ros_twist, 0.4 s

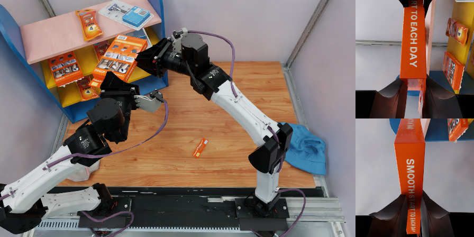R 350 143 461, 44 90 -4, -2 -4 -100, 17. L 275 202 460, 100 1 -1, -1 -2 -100, 17. Camera -159 0 965, 51 2 -86, 1 -100 -2

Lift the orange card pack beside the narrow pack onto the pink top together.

right_twist: {linear: {x: -0.001, y: 0.001, z: 0.000}, angular: {x: 0.00, y: 0.00, z: -0.01}}
right_gripper: {position: 0.000}
left_twist: {linear: {x: -0.001, y: 0.001, z: 0.002}, angular: {x: 0.00, y: -0.01, z: 0.00}}
left_gripper: {position: 0.000}
